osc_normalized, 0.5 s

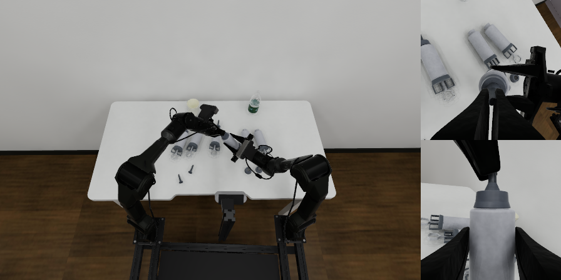R 345 -46 192, 65 75 -9, 74 -60 30, 43. L 347 -2 261, 24 -63 -74, -54 -72 44, 6. Camera -164 45 1079, 50 -1 -87, -1 -100 0

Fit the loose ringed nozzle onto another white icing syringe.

[0.000, 0.000, 0.000, 0.000, 0.000, 0.000, 0.37, -0.034, 0.037, 0.017, 0.010, 0.004, 0.004, 0.38]
